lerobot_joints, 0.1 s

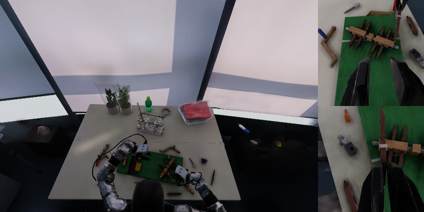R joints 3 -70 -5 -35 46 38 48, 220 -128 111, 31 72 -62, 91 -41 -2, 6. L joints -72 48 -48 19 -35 21 -79, 307 21 172, -14 -80 -59, -98 19 -3, 24. Camera -104 -17 1073, 69 -1 -73, 2 -100 3
{"right_j1.pos": 3.0, "right_j2.pos": -70.3, "right_j3.pos": -4.8, "right_j4.pos": -34.6, "right_j5.pos": 45.8, "right_j6.pos": 38.4, "right_j7.pos": 47.5, "right_grip.pos": 8, "left_j1.pos": -71.6, "left_j2.pos": 47.5, "left_j3.pos": -47.7, "left_j4.pos": 18.7, "left_j5.pos": -35.4, "left_j6.pos": 20.8, "left_j7.pos": -78.8, "left_grip.pos": 30}

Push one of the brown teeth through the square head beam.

{"right_j1.pos": 23.8, "right_j2.pos": -65.9, "right_j3.pos": -16.2, "right_j4.pos": -38.0, "right_j5.pos": 41.3, "right_j6.pos": 30.5, "right_j7.pos": 46.2, "right_grip.pos": 0, "left_j1.pos": -74.8, "left_j2.pos": 44.2, "left_j3.pos": -52.1, "left_j4.pos": 19.2, "left_j5.pos": -30.1, "left_j6.pos": 20.7, "left_j7.pos": -79.1, "left_grip.pos": 31}
